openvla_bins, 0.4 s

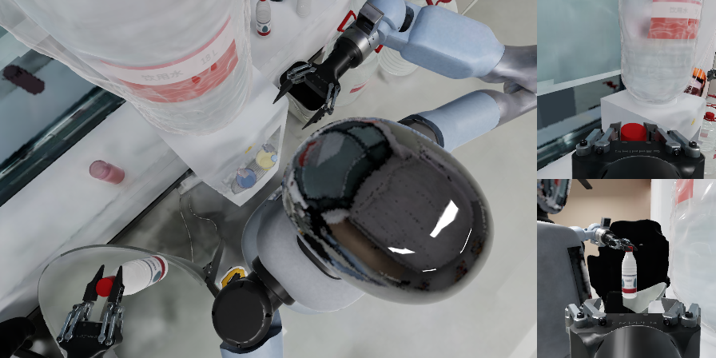R 44 -137 573, -69 73 -4, -72 -68 13, 82. L -282 166 480, 5 -90 43, 100 5 -1, 31. Camera 1467, 0 -18 -98

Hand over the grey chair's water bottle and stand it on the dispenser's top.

128 128 128 128 128 128 206 167 84 106 128 141 200 0
